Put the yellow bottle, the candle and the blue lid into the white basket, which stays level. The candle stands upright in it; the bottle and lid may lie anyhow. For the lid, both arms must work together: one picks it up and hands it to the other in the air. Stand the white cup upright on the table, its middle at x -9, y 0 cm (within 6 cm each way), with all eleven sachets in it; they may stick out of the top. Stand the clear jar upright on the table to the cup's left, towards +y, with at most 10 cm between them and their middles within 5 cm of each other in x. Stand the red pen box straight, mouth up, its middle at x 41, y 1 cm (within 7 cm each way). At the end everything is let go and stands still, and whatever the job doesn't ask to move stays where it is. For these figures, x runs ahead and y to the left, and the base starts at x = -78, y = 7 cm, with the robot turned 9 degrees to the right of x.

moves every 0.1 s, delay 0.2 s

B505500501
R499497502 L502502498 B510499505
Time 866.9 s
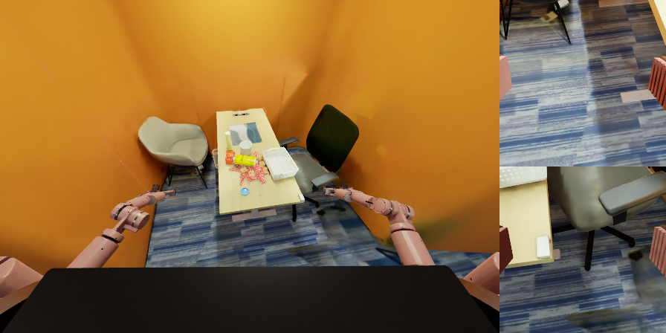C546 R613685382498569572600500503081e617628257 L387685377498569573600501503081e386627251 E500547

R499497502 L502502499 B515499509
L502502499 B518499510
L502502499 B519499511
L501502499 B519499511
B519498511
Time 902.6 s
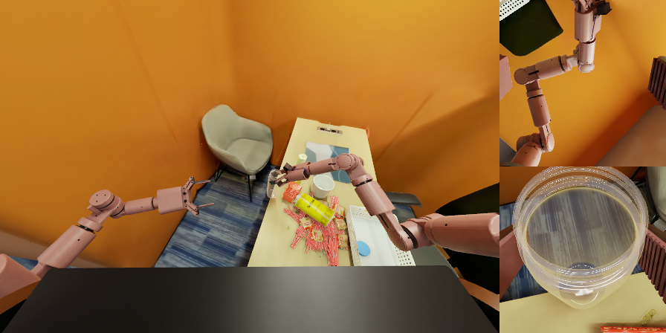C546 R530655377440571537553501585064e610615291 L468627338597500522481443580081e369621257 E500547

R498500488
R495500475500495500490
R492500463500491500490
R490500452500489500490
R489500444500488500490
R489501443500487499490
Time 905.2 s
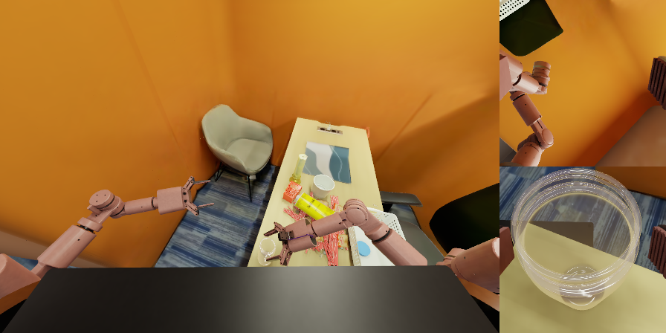C546 R514664298429570496495501600080e622623264 L468627338597500522481443580081e369621257 E500547

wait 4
R503495501
R506489500
R513476502
R519465503
R525473512500505498500
R530483520498509497500
R537492530496514497500
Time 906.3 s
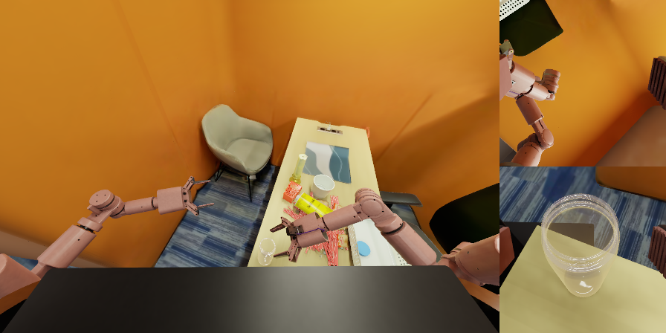C546 R521652300429571496497502600080e627621268 L468627338597500522481443580081e369621257 E500547

R543500539495519496500
R546503541494520495500
R546503541494519495500
R546502542494519495500
R546501542494520495500
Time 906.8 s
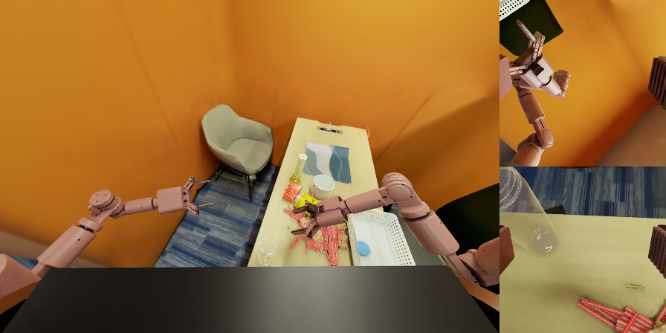C546 R542649319436576511529511595080e637617272 L468627338597500522481443580081e369621258 E500547

R546501542494520495500
R546501542494520496500
R546501542494520496500
R546501541494520495500
R545503541494520495496
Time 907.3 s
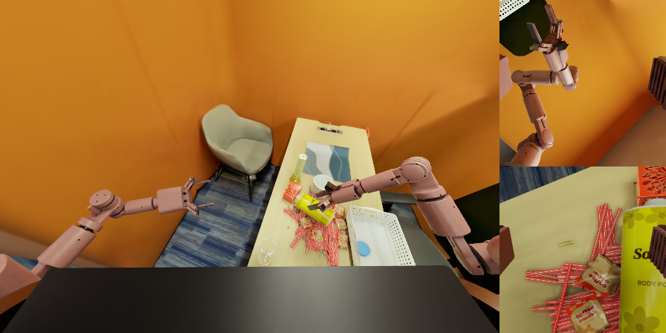C546 R568650342450584523564518575080e643612278 L468627338597500522482443580081e369621258 E500547

R545505542494520495500
R545508541494520496493
R544510541494520496490
R544513540494521495487
R543515540494521495487
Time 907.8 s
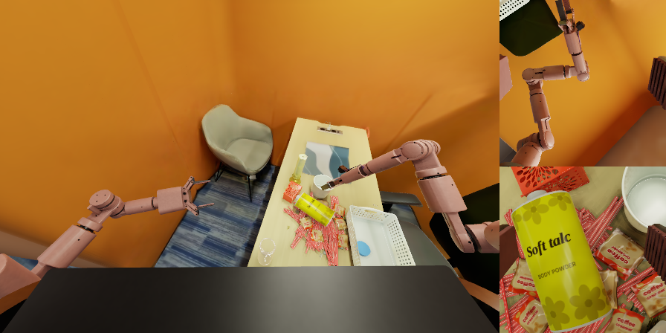C546 R594654365469591528589518542074e643606289 L468627338597500522482443580081e369621258 E500547

R537514534494517496487
R531513529495515497487
R521509520497510498487
R511505511498505499489
R505503505499503500494
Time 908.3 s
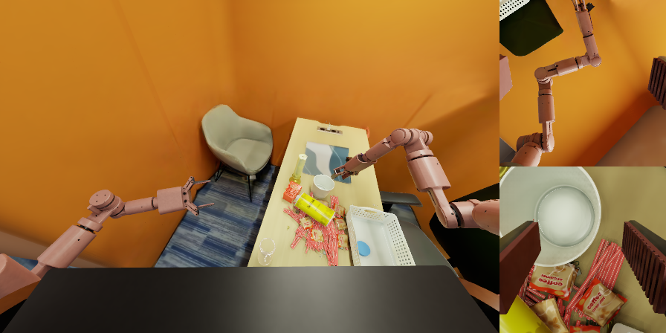C546 R615661383486596526599512508050e638600300 L468627338597500522481443580081e369621258 E500547

hold
hold
hold
R499506501
R498511502
R498522502
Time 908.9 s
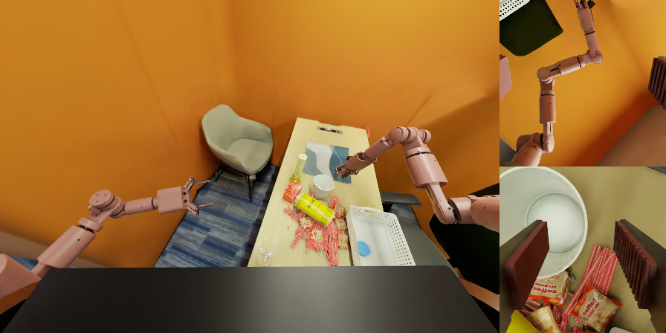C546 R617663385488596525599512504043e637599302 L468627338597500522482443580081e369621258 E500547

R497533503
R497534502
R497532502
R498524501500499500460
R499515501500499501460
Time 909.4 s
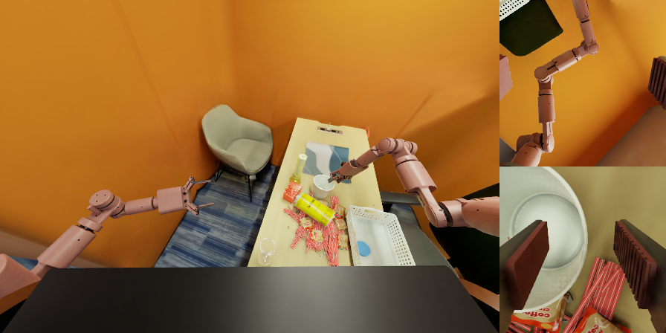C546 R616677387488596526599512504043e633602302 L468627338597500522482443580081e369621258 E500547

R500507500499500501471
R499501500500501500490
hold
hold
hold
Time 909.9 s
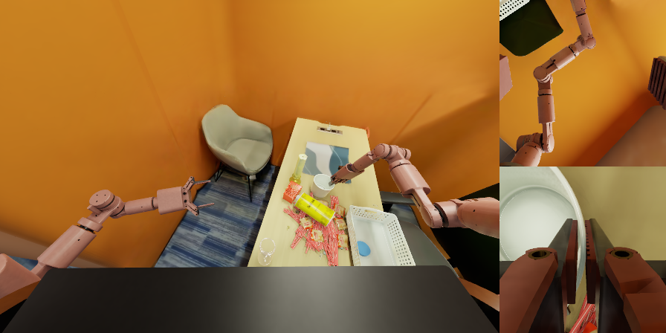C546 R615682387487596525599512504005e631603302 L468627338597500522482443580081e369621258 E500547

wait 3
R500494500
R500487500
R501475500
R501465500
R501472502
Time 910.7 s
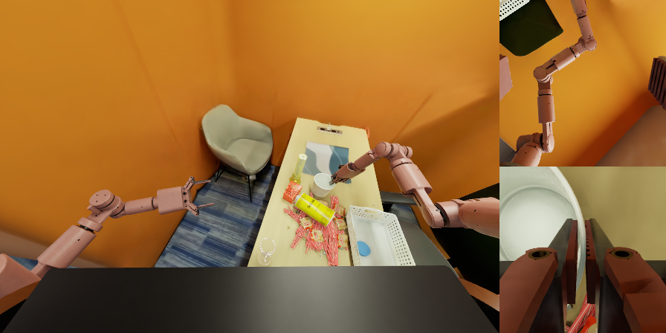C546 R615678387487596525599512504005e632602302 L468627338597500522482443580081e369621258 E500547

R501483501
R500492500
hold
hold
hold
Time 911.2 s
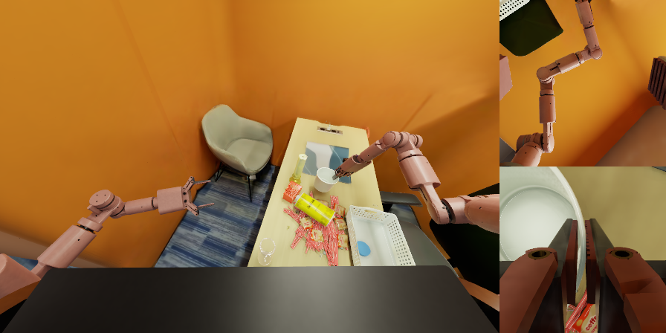C546 R615668387487596525599512504005e634600303 L468627338597500522482443580081e369621258 E500547

R500493500
R499486499499499500496
R492477491499494500496
R485469482500490500496
R476476468501484500496
R467486457500478500496
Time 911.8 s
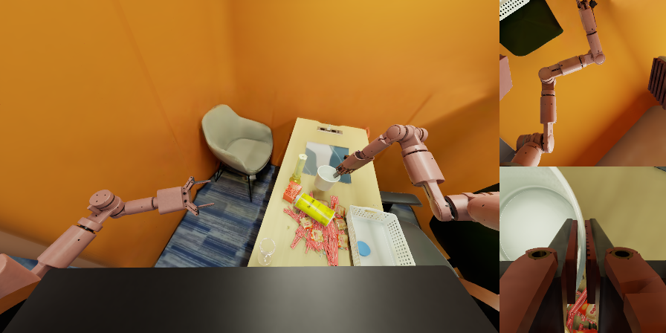C546 R612659384485596523599513510005e636598303 L468627338597500522482443580081e369621258 E500547

R464495452500476499496
R463500451500476499496
R463502450500476500496
R462501451500476501496
R462501450500476500496
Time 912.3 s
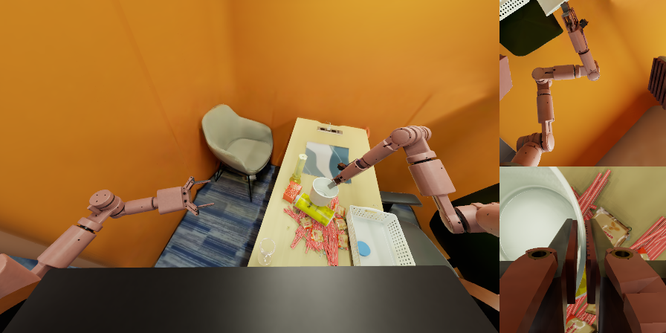C546 R593653360477596516586512550005e640602297 L468627338597500522481443580081e369621258 E500547

R462500451500476500496
R462500451500476500496
R462500451500476500496
R461500451500475500496
R461500451500475501496
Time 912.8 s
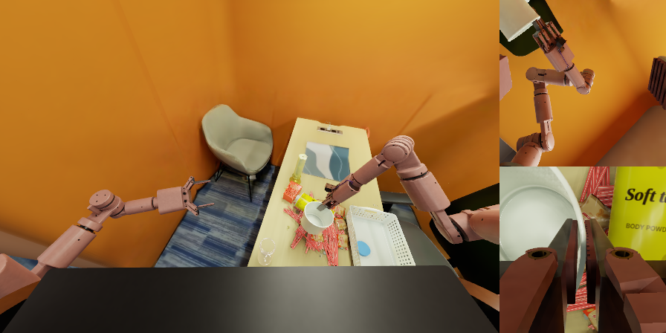C546 R573653332472596503554513583005e636606293 L468627338597500522482443580081e369621258 E500547

R461501451500476501496
R462503451500476500496
R469517462500481500496
R477530472500486501496
R488543482500492500496
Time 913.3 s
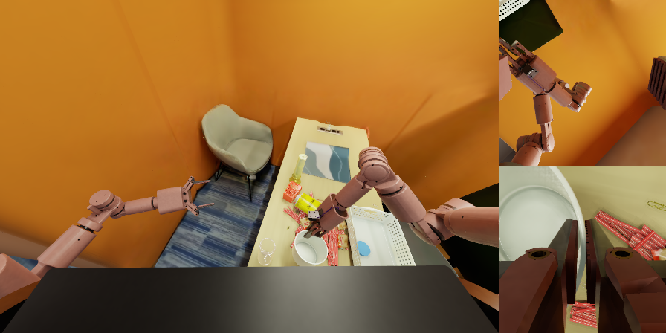C546 R552655305473596490511513599005e625610293 L468627338597500522481443580081e369621257 E500547

R496553492
R501543495
R502530497
R500519499
R500512499
